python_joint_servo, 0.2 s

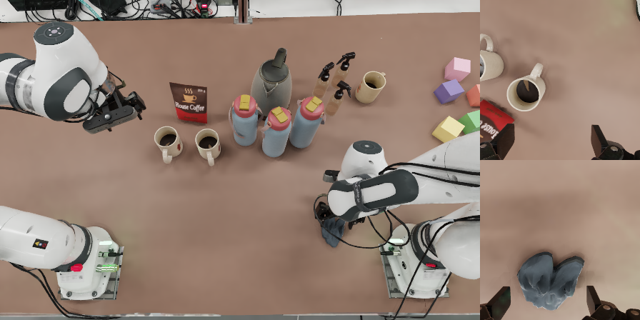R joints 34 -4 29 -170 50 148 22, 62 -288 28, -42 3 -91, -10 -99 1, 86. L joints -15 -31 -13 -150 -7 120 135, 332 358 263, 1 1 -100, -39 92 0, 85. Camera -89 8 1036, 36 2 -93, -1 -100 -2
right.servo_j([0.597, -0.070, 0.510, -2.974, 0.871, 2.577, 0.389])
right.gripper.move(0.086)
left.servo_j([-0.262, -0.547, -0.221, -2.625, -0.128, 2.098, 2.348])
left.gripper.move(0.085)

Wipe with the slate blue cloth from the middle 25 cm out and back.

right.servo_j([0.625, -0.036, 0.533, -2.974, 0.962, 2.622, 0.353])
left.gripper.move(0.086)
